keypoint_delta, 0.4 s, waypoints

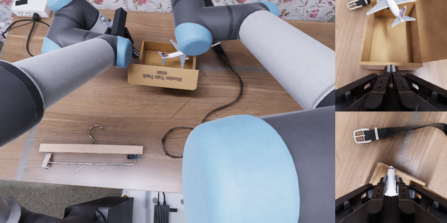R 81 637 441, 16 99 5, 30 0 -95, 16. L -120 672 441, 55 84 -4, -8 1 -100, 1. Camera 748, 0 95 31, 100 0 0

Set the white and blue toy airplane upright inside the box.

R461504501506501482494501512 L501502500500500503499500494
